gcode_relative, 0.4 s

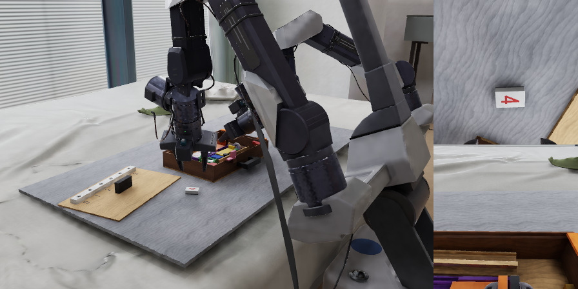R 381 -26 63, 79 -4 -61, -5 -100 0, 16. L 292 242 84, 19 -33 -93, 88 47 1, 45. Camera -256 941 436, 54 -78 -32, -82 -57 0

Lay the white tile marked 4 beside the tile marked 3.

T1 G91 G1 X0.0 Y0.0 Z0.0 A0.0 B0.0 C0.0 S0.0
T2 G91 G1 X-4.2 Y5.8 Z-32.9 A-0.2 B0.7 C0.4 S45.6
